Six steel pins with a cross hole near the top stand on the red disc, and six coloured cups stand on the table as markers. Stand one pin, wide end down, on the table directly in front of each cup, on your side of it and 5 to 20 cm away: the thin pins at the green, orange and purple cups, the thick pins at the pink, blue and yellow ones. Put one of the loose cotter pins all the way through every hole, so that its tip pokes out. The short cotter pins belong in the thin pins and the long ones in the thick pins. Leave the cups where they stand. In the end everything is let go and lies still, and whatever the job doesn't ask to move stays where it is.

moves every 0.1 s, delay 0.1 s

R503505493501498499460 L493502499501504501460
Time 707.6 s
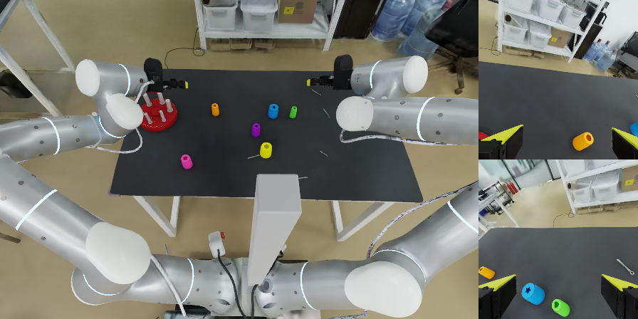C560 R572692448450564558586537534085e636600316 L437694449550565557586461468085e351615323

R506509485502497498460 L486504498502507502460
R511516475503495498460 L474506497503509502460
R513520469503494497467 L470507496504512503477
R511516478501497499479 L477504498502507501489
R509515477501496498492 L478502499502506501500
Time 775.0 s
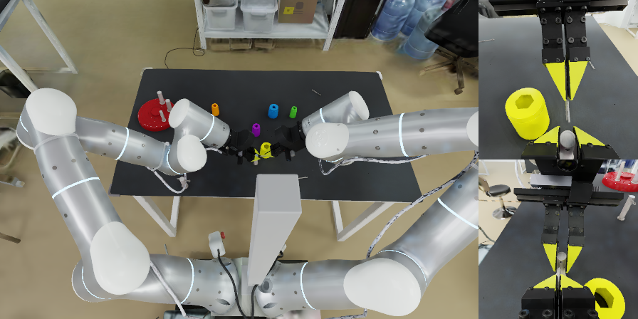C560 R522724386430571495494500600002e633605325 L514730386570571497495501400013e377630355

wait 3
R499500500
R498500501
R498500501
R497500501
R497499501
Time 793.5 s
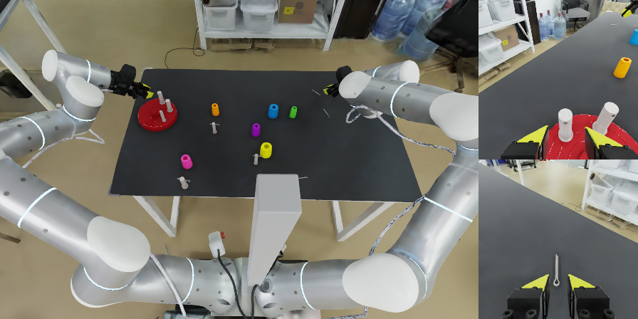C560 R596730475451571551572500569018e632624342 L401714459560571536552500414035e345624325

R487516509 L520519509
R484519511500501500500 L519518510498501501500
R486516510 L513515508
R487514507 L510511507
R492509505 L506508505
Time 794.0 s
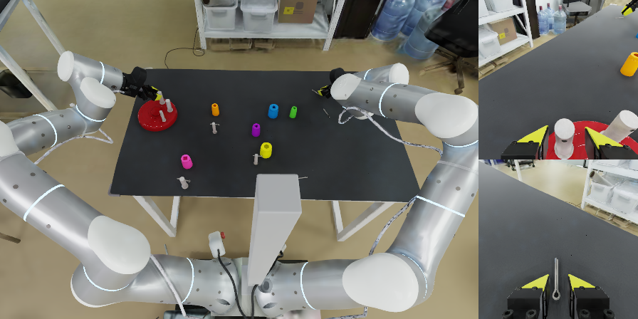C560 R591736479452571551573500568018e629628347 L408721463559573534552498415035e348629331

R495507503 L506506503
R497505502500500500491 L504503502
R498503502500500500491 L503502502
R498502501500500500495 L502500502
R498502500
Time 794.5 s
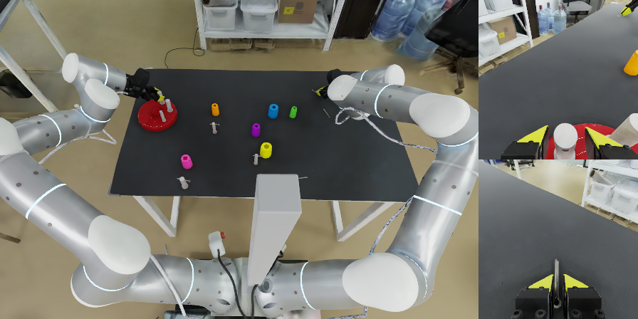C560 R590738481452571552573500568008e627631349 L410724464559573534552497415035e348630333

R498502499
R498502499
R498502499500500500493 L500499501500500500465
R498502499500500500493 L500500501500500500465
R499502499 L500500500500500500478
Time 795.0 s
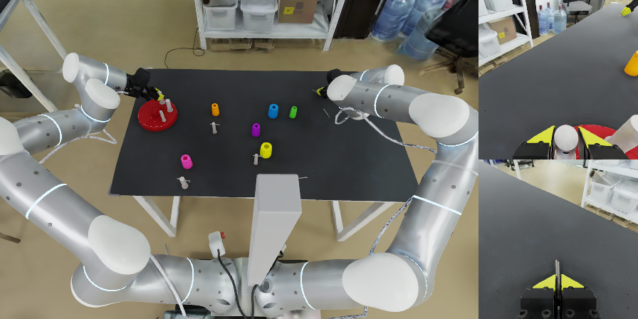C560 R590738481452571552573500568003e627631349 L410724464559573534552498415020e348630334

R499502499 L501500500500500500482
R499502499 L501500500500500500482
L501500500500500500482
R499498499 L500496500
R499495499 L500492499
R499488499 L500481500
R500480500 L499473500
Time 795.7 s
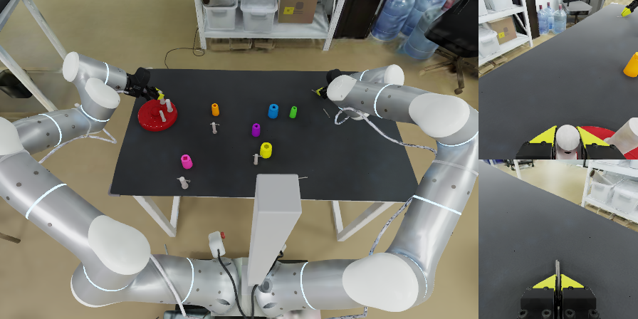C560 R589738480452571551573501568003e627630349 L410723464559573533552497415018e349630333

R501475502 L498469501
R501475502 L497471502
R501484502 L496482502
R501492501 L496491502
R501497500 L497498500
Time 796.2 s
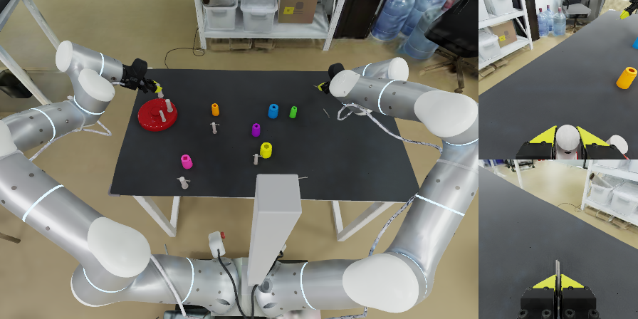C560 R589731481452571552573500568003e627626347 L411712464559573534552497414018e349625330

R501497500 L498498500
R501497501 L498498500
R500497501
R500497501
R500498501
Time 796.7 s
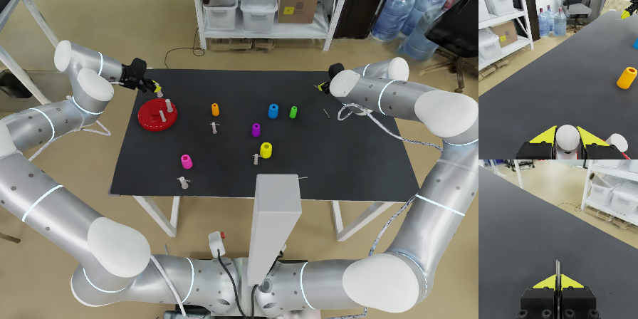C560 R590730480452571552573500568003e627626347 L410712464559573534552498415018e349624330

hold
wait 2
R498498496500498500499 L509492498500501500490
R495497491500496500499 L517485496500502500490
R493495487500495500499 L528480493500504500490
R492495484500494500499 L534481491500505500490
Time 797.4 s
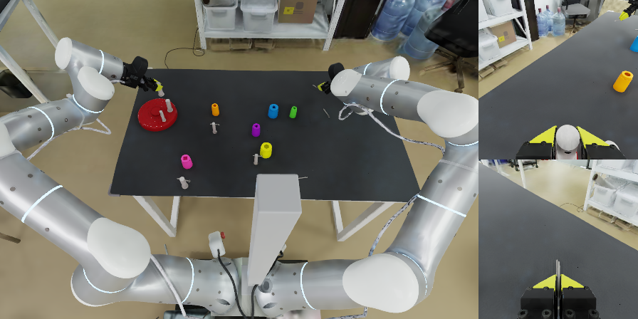C560 R588729479450571550571500571002e628625345 L413709463560573533551497414019e350623330

R492496485500495501499 L533484491501504500490
R491495485500495501499 L535489491501504499490
R491496483499494500499 L537494489500505499490
R491495482500493500499 L541496488500506500490
R493495488500495501499 L530498492500504500490
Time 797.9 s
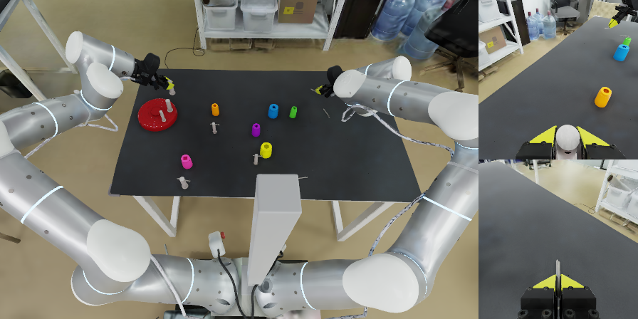C560 R584728471446571544563500578002e632622342 L428703458562573529545498411019e352620330

R492495487500495501499 L531499492500504499490
R492495483500494500499 L534501491500504499490
R489494480500493500499 L543501488500506500490
R492495486500495500499 L533501491500505500490
R491494486500495501499 L531500492500504499490
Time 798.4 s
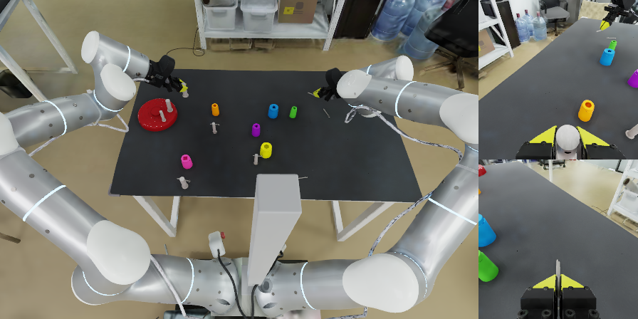C560 R581725465441571539555500583003e635620338 L443702454564573525539498408019e355620332

R490494482500493500499 L533501491500504499490
R489493480500492500499 L542502487500505499490
R493495486500495501499 L533501490500504500490
R492494487500495501499 L532501490500504500490
R491496483500494500499 L534501491500505500490
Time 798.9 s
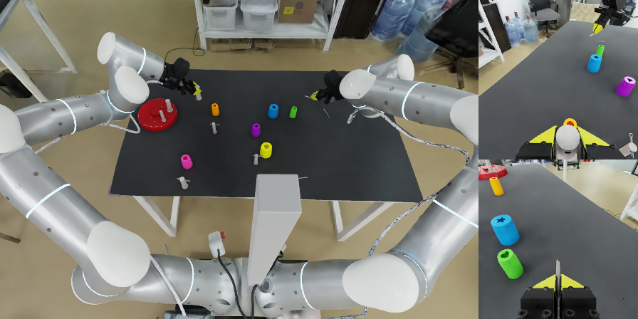C560 R576723458437571533546500589003e638618334 L456702450565572522534498406019e358620335

R489495480500493500499 L541502488500506499490
R491496485500495500499 L531502490500504499490
R492496486500495501499 L531502490500504499490
R490497483500493500499 L535501490500504500490
R489497480500492500499 L542501488500506500490
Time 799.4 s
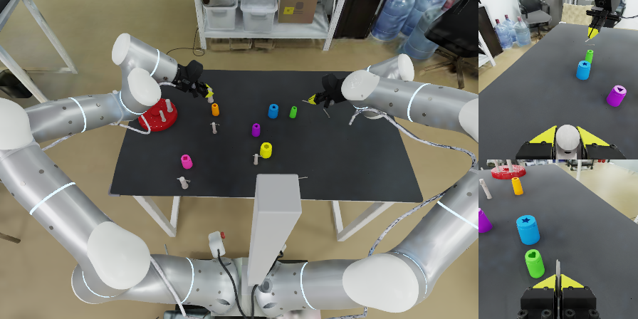C560 R572721450435571526537500593003e640616331 L470702446567572518528499404019e362621339

R492498486500495500499 L532501490500505500490
R492499486500495501499 L530502491500504499490
R491501483500493501499 L533501491500504499490
R489502480500493501499 L541501488500505500490
R493501486500496500499 L531500491500504500490
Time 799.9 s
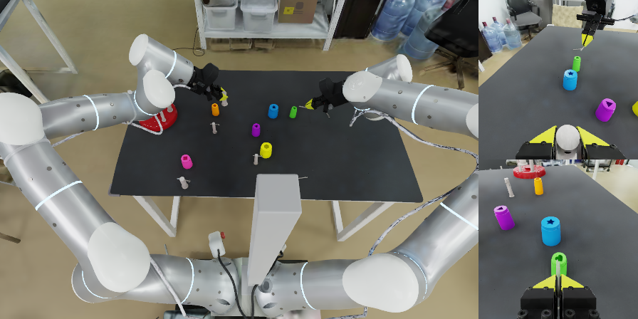C560 R568721443432571519526500596003e642615328 L485702441568572514521499402019e367622344

R492502485499495500499 L530500492501504500490
R491503483500493500499 L532501492500504499490
R489503481500493500499 L540501488500505499490
R493503486500495500499 L530500491500504500490
R493503487500495500499 L530500492501504500490
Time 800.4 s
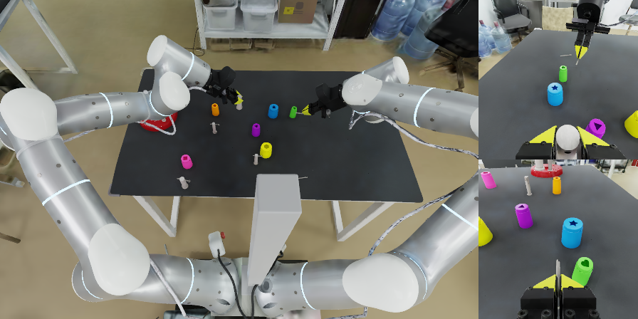C560 R564722435431571512517500599003e643615327 L499702436569571509515499401019e373623349

R492503486500495500499 L533500493501504500490e514507513
R491503483500494501499 L540502489500505500490
R493502487499496501499 L530500492500504499490
R493502490499497500499 L529503492500504499490
R491502489500496500499 L531508492500504499490
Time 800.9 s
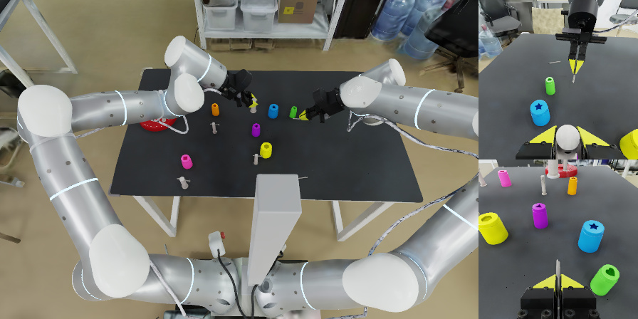C560 R561723430430571506509500600003e643615326 L513702432570571506509500400019e380625354

R488502487500495500499 L539511489500505500490
R491502491500497500499 L529508491500504500490
R490501494 L523515494
R488501495500498500499 L521525496501502499490
R485501494 L525533491500504500490
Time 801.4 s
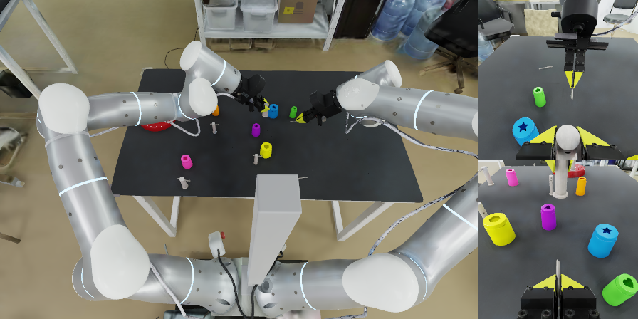C560 R557724426430571503505500600003e643615327 L525707429571571503504501400019e388629359

R485501496 L522536490499503500490
R486501497 L517532495
R488501498 L512530496499502500490
R492500498 L507519497
R492500499 L505515498
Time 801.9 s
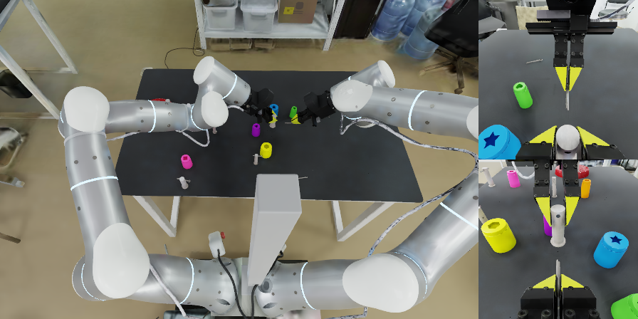C560 R552724425430571502504500600003e641615328 L533720426571571500499501400019e394638364

R492500499 L504514499
R492501498 L505516498
R493500498 L504515498
R494500499 L503510499
R495500499 L502508499
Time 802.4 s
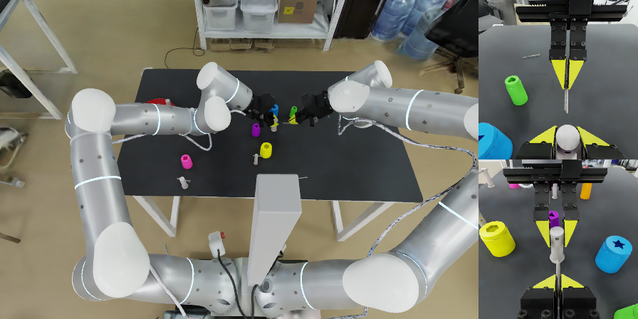C560 R550724425430571502504500600003e640615329 L535726425571571500499500400019e396642366

R495500499 L501507500
R495500499 L501508500
R495500499 L501509500
R495500499 L502508499
R495500499 L501505499
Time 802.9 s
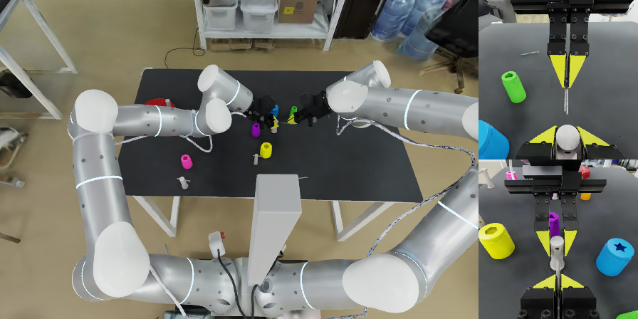C560 R548724425430571502504500600003e640615330 L535728425571571500499500400019e396643367

R495500499e502504502 L501503500
R496500499 L500502500
R497501498 L500502500
R499502499 L501502499
R499501499 L501502499
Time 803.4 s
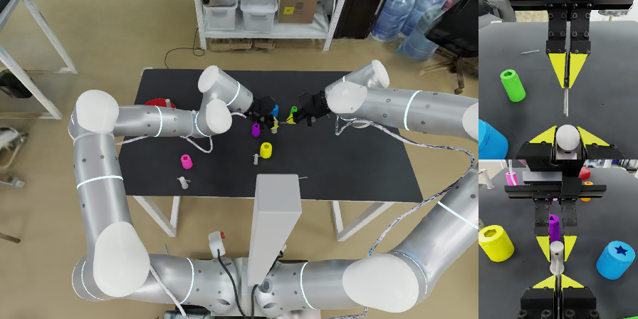C560 R547724425430571502503500600003e640615330 L535729425571571500499500400019e396644367

hold
hold
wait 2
R498501499
R497501499
R497501499
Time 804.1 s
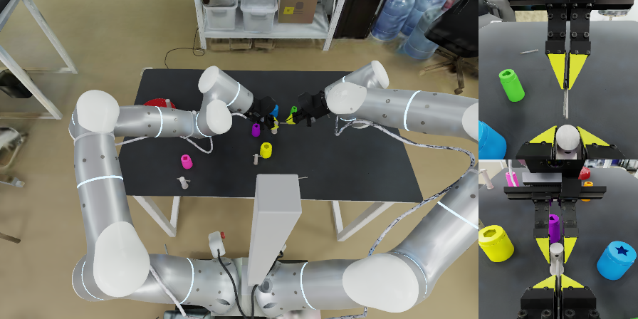C560 R547724425430571502504500600003e640615330 L536730425571571500499500400019e397644367

R497500500
R497499500
R497498500
R497498500
R497499500
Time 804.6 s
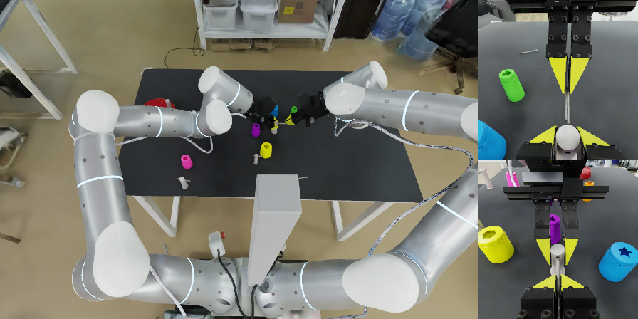C560 R546724425430571502504500600003e639615330 L535730425571571500499500400019e397644367

R497499500
R498499500
R498499500
R498499500
R497499500
R497500500
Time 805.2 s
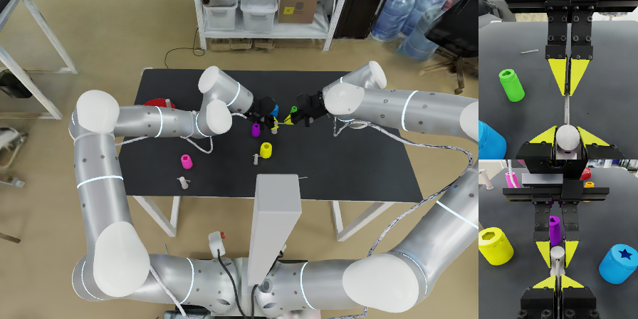C560 R545724425430571502503500600003e639615331 L535730425571571500499500400019e397644367

R497500500
R497500500
R496500500500499500499
R494500500500498500499
R493499501
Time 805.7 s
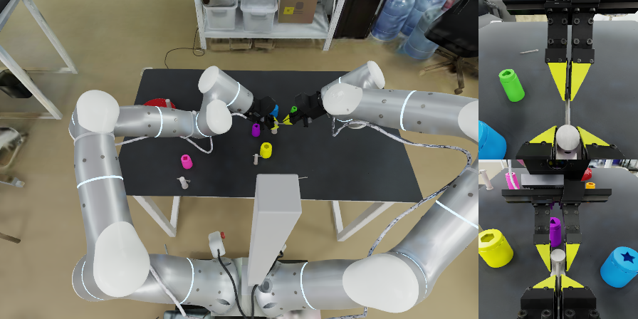C560 R543724425430571502503500600003e638616331 L535730425571571500499500400019e397644367

R493499501
R493499501
R493499501
R493499501
R493499501
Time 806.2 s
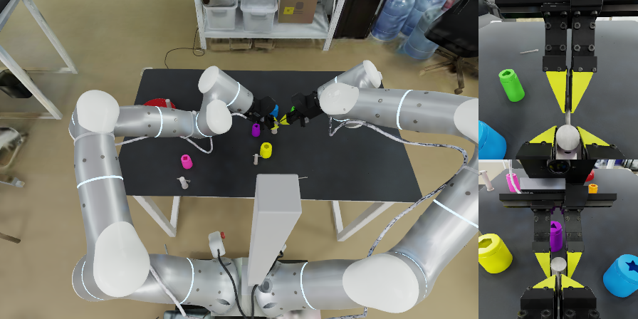C560 R540724425430571501502501600003e637616333 L535730425571571500499500400019e397644367

R493499501
R493499501
R493499501
R496499501
R498499501
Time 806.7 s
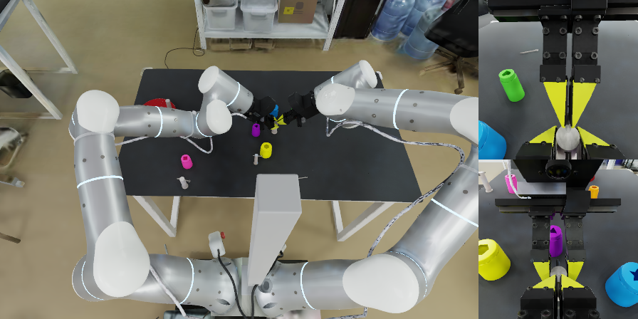C560 R537724425430571501502500600003e635616334 L535730425571571500499500400019e397644367

hold
hold
R500499501500499500516 L500500500500500500518
R500500501500499500516 L500500500500500500518
R501500501500500500512 L500500500500500500515
hold
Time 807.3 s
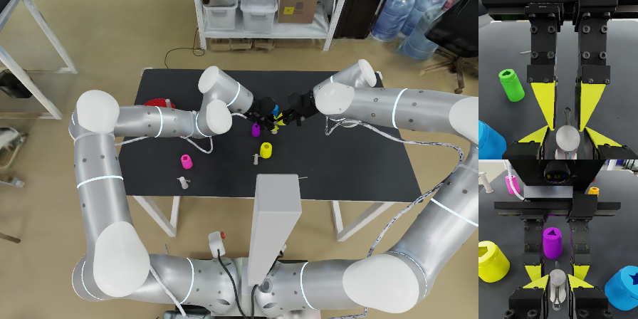C560 R537724426429571501501500600017e635616334 L535730425571571500499500400034e396644367

hold
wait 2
R506493500 L493490500
R510485501500502500500 L486480500
R516486505501506500500 L475476504500498500500
R518492505501508500500 L467477506500496500500
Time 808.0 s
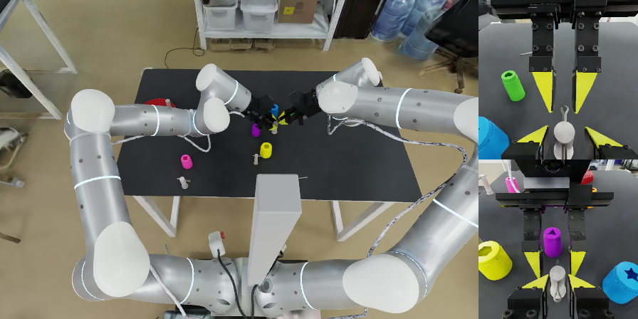C560 R540721426430571502504501600018e636615332 L532726424570571499499500400035e394641366

R517498503500508500500 L466482504500496500500
R517501503500509500500 L464487504500495500500
R518502503500510500500 L463491505500494500500
R518504502500510500500 L460493505499494500500
R513503501500507500500 L471496503499496500500
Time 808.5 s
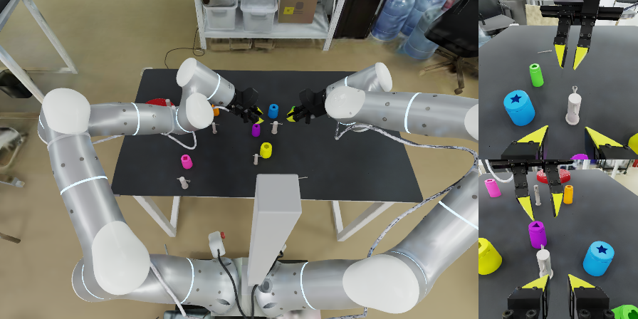C560 R548721429431571514520500598018e639612328 L517719427570571505506501400035e382635360

R512503501500506500500 L470496504500495500500
R515502504500509500500 L467495504500494500500
R518503504500510500500 L460495505500494500500
R512503501500506500500 L470496504500495500500
R512503501499507500500 L471496504499495500500
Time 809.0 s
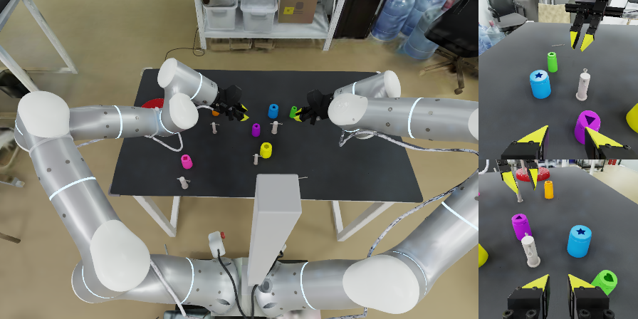C560 R556722430433571524534500594018e640611326 L502718430570571511515501401035e373632354

R515502504499509500500 L468495503499495500500
R518503504500510500500 L460495506500494500500
R513502502500507500500 L470496505500495500500
R513503501500506499500 L471496504500495500500
R515502504500509499500 L468495503500495500500
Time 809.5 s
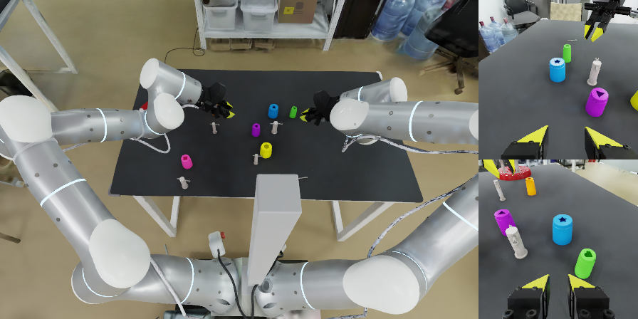C560 R563723432437571533547500588018e640610325 L488716433569571516523500403035e365629347

R518504504500510500500 L460495505500494500500
R512504501500506500500 L470496504500495500500
R513503502500507500500 L471495504500495500500
R515502504500509500500 L468494504500495500500
R517504504500510500500 L460494506500493500500
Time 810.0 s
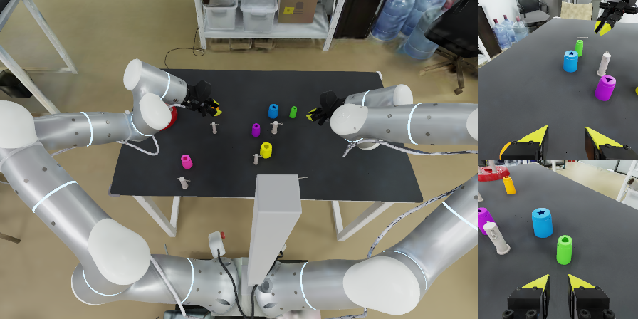C560 R571724434443570543560500580018e638608325 L474714435567571522530500405035e358626341

R512503502499506499500 L471496504500495500500
R511504501499506499500 L472496503500496500500
R514502504500509500500 L468495504500495499500
R517505504500510500500 L460494506500493500500
R511505502500506499500 L471496504500495500500
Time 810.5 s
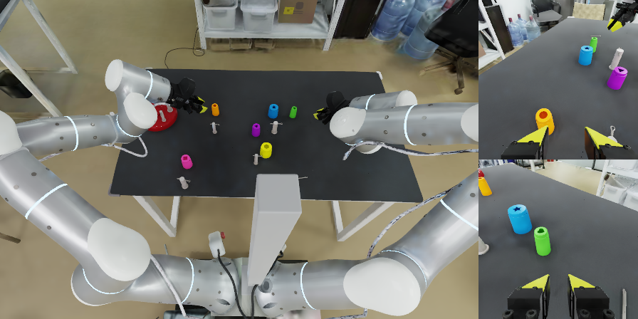C560 R580725436451570552573500568018e635606326 L456713439565571528540500408035e352624333

R511504502500506499500 L472496503500496500500
R514503504500509500500 L467496503500495500500
R517504504499510500500 L460496505500493500500
R511504503499506499500 L471496504500495500500
R510502503500506499500 L472498503500496500500
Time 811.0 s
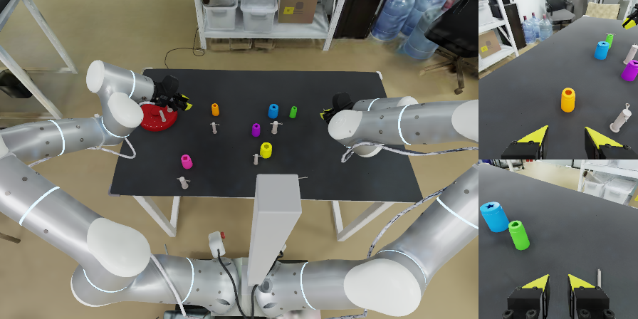C560 R586727438458571557581501559018e632606328 L443711441562571533546500411035e348622327

R513502504500508500500 L468499504500495500500
R514504504500508500500 L460501505499493500500
R509503503500505499500 L473500504500495500500
R509502504500505499500 L474500504500496500500
R510500505501506500500 L473501504500496500500
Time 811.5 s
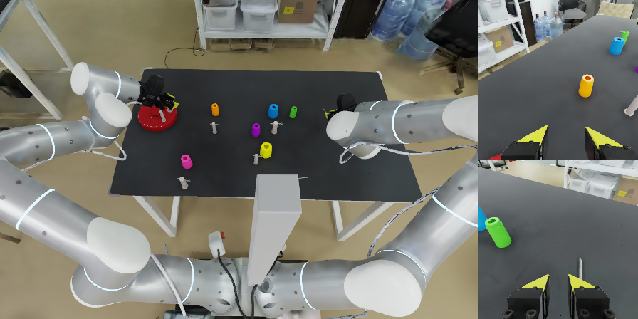C560 R593728439465571561587500549018e628605330 L430712443560571537553500415035e346621322

R510501505500506500500 L470502504500495500500
R506501503500504500500 L480500503500497500500
R505500503501503499500 L484500503500498500500
R505500503500503500500 L485499503501498500500
R505501503500503500500 L484500503500497500500
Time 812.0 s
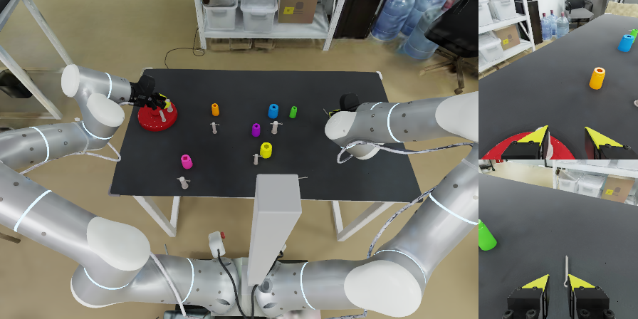C560 R597729440471571564591500541018e625605331 L420713445558571540557500418035e344621320

R504499503 L487500502
R503500502500502500500 L490500502500498500500
R502500502 L492499502
R501499502 L494499501
R501498502500502500500 L494499501
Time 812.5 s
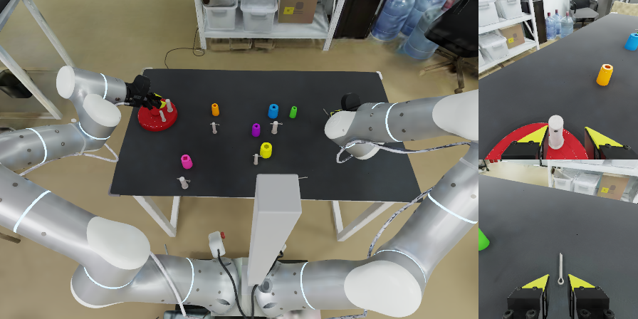C560 R599730440472571565592500539018e624605332 L416713446557571542559500419035e343621319

R502499502 L493499501500499500500
R501499503 L492499502
R502499502501501500500 L492499502500498500500
R502499502 L493499502
L496499501
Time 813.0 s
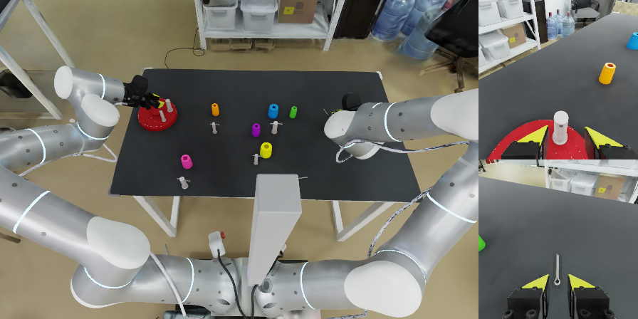C560 R600729441474571566593500536018e623605333 L414714446556571542560500420035e343621318

L497499500
L497499500
L497499500
L498499500
hold
hold
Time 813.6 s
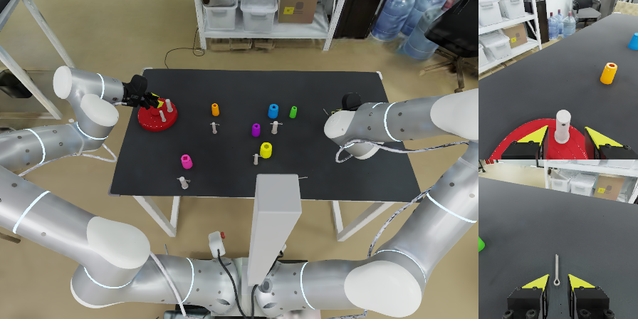C560 R600729441474571566593500536018e623605333 L413713446556571543561500420035e343621319

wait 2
R497506505 L505507505500499501500
R495511510 L511514510500499503500
R493517514 L517519512499500503500
R492518516 L517520513499500502500
R493516513 L512517511
R495513510 L510514508
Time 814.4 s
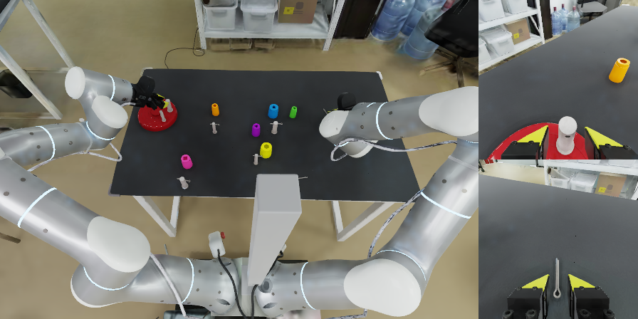C560 R597735446474571566593500536018e622610338 L417720450553573544563502422035e345624325

R497509506 L508509505500500501500
R498507504 L506506504
R498505503500500500491 L506504503
R499504502500500500491 L504503503
R500502501500500500495 L503502502
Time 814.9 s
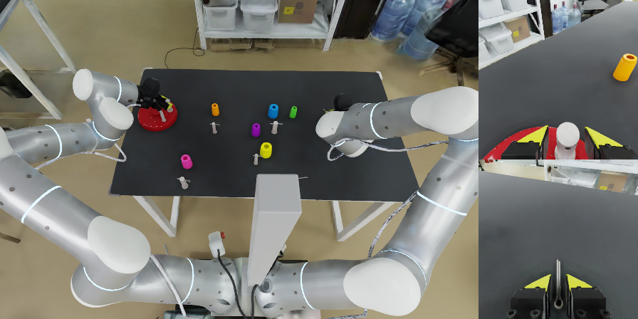C560 R596738449474571566593500536011e621614342 L420723452552574544563502422035e347627329

R501502500 L502501502
R501502499 L502500501
R501502499 L502500501
R501502499500500500492 L502500501500501501465
R501502499500500500492 L502500501500501501465
R501502499 L502499501501500500478
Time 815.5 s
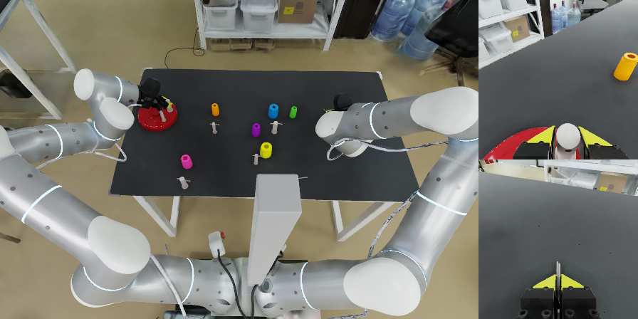C560 R596738449474570566593500536003e621614342 L420724453552574543563502422020e347627329

R501502499 L501500500500500500482
R501502499 L502501499500500500482
R501502499 L501500500500500500482
R501499499 L500496500
R501496499 L500492499
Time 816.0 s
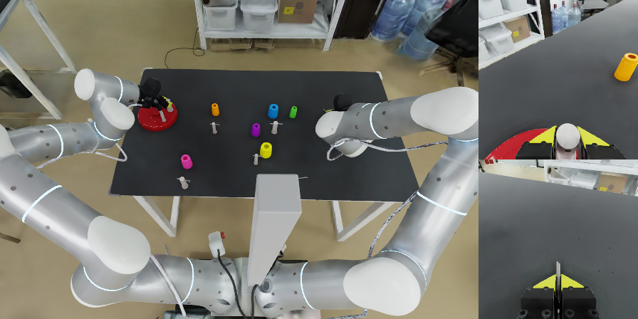C560 R596738449474570566593500536003e621614342 L420724453552574544563502422019e347626329

R501488499 L499481500
R500481500 L499472501
R499476501 L498469502
R499477501 L497471502
R500485500 L496482502
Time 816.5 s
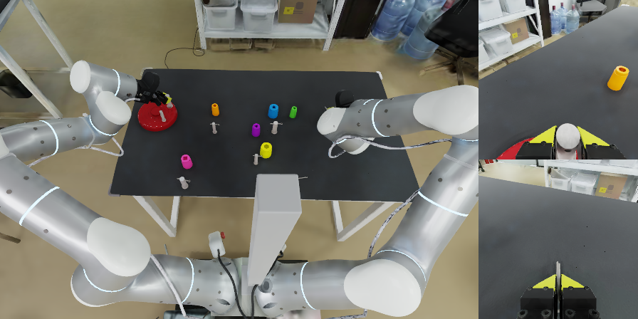C560 R596733449474571566593501536003e619610339 L421715452552574543562501422019e348622326

R500492500 L496491502
R500498499 L497498501
L498499501
L499498501
L499498501
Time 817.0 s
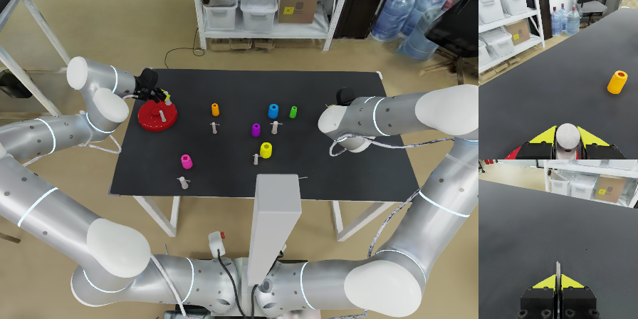C560 R596730449474570566593500536003e619607338 L421712453552574543562502422019e348620325

hold
hold
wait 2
R496499493500497500498 L510500492500502500490
R492499486500494500498 L519499485500503500490
R488499480499492500498 L529498478500505499490
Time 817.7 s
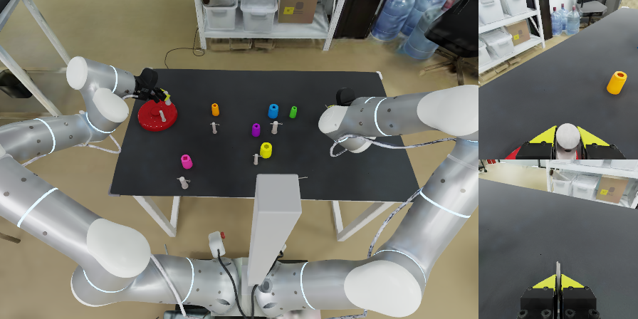C560 R595730447472570565592500539003e620607337 L422712451552574543562503422019e348620324

R488499478499491500498 L534498475500506499490
R488497479500491500498 L533498475500505499490
R487497477500491501498 L533498474500505499490
R486498475500490501498 L534498474499506499490
R486498474500489501498 L535498473499506500490
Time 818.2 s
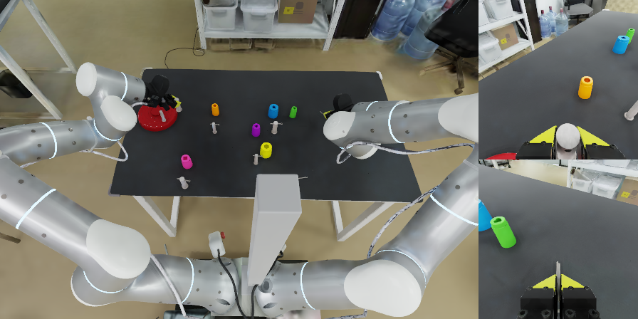C560 R588729438463571560585500553003e628605330 L435711440556573539556502417019e349618323

R491498482500493501498 L526498481500504500490
R491498482500493501498 L525499481500504499490
R488498479500491500498 L527500478499504499490
R487498476500490500498 L534499473499506499490
R490498482500493500498 L526498480500505500490
